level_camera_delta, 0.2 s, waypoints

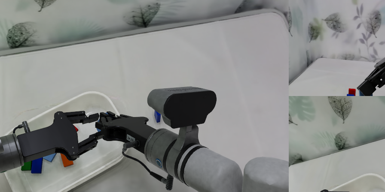R -66 612 243, -64 55 55, 77 54 36, 7. L -91 635 234, 87 29 40, 42 0 -91, 30. Camera 747, 0 91 42, 100 0 0

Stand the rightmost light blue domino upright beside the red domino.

R545498515506504485494 L482491493494500513500
